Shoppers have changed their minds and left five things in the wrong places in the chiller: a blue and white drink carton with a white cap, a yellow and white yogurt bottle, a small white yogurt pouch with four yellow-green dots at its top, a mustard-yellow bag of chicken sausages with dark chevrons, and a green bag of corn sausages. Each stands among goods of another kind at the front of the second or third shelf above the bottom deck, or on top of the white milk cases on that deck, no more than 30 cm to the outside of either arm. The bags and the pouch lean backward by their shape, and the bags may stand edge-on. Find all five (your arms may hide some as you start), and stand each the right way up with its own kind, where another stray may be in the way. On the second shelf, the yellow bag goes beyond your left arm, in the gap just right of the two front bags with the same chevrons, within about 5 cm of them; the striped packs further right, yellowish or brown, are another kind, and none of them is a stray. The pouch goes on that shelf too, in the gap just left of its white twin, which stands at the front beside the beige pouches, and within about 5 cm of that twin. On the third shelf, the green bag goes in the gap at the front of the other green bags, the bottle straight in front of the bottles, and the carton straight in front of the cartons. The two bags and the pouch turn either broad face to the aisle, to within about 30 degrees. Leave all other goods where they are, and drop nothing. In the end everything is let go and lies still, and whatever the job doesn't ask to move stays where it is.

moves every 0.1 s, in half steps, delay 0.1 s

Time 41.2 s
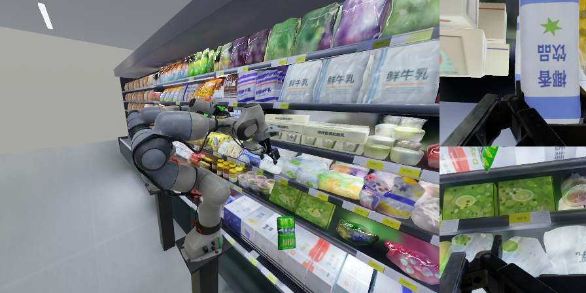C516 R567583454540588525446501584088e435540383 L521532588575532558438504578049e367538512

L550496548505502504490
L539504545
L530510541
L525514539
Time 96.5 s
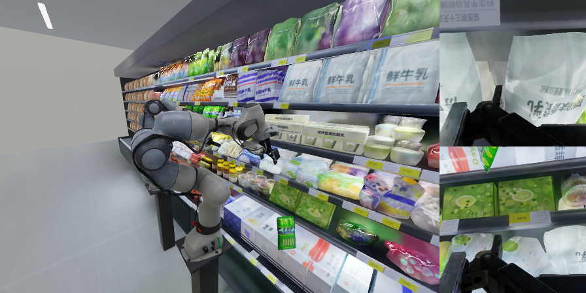C516 R567583454540588525446501584088e435540383 L501608626569548554439500579088e373515565

hold
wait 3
R506516499497504499500 L495498498
R511530499495506498500 L490494494
R521562496489512497493 L485492492500502500500
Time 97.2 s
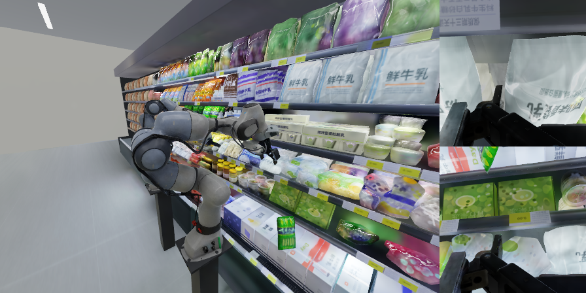C516 R567584454540588525446501584088e435540383 L501609626569548554439500579088e373515565

R533590494485520497493 L480488488
R542610490479524495490 L477484485
R547620487476526497500 L471478483
R548620484477524499493 L467474479504504498500
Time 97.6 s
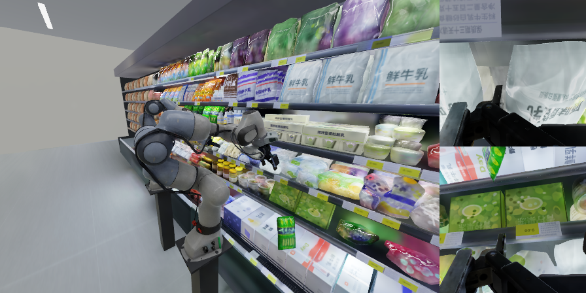C516 R570597454542590515454507588078e437535390 L500609625569549553439500579088e371515564

R546618485478524500500 L464472474504504500500
R545616483479524502500 L464468465510504502500
R544616484479524502500 L464466458515504503500
R542616485481522503500 L469464453522504507500
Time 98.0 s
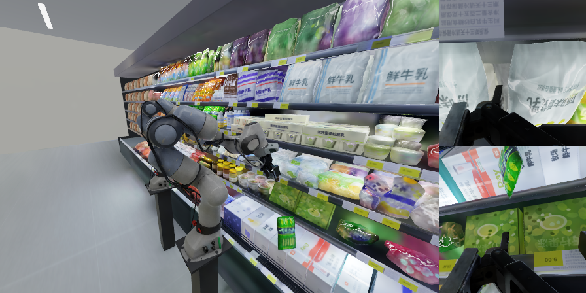C516 R575611452541591502463515592074e444528401 L497607622570548553440499580088e367516561

R540616486482522505500 L472462451524506508500
R537616485483520507500 L477460447531506511500
R536616486484520508500 L479456443537504515500
R537614490487520509500 L482448426550506522500
